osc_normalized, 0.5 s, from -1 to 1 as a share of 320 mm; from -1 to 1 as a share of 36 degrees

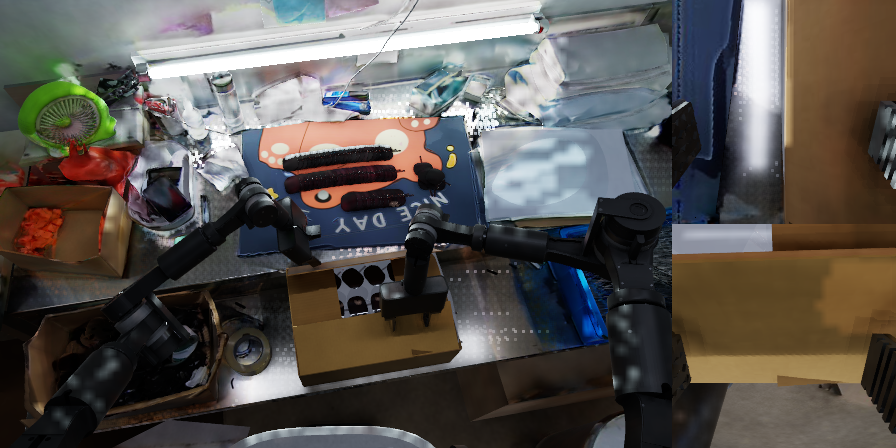R 376 -184 201, -27 -2 -96, 12 -99 -1, 73. L 564 45 223, -7 -42 -91, -98 -13 13, 73. Camera 53 -19 1314, 47 0 -88, -2 -100 -2

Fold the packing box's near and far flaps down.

[0.016, 0.000, -0.022, 0.000, 0.000, 0.000, -0.81, -0.078, -0.015, -0.047, -0.007, 0.004, 0.000, -0.80]
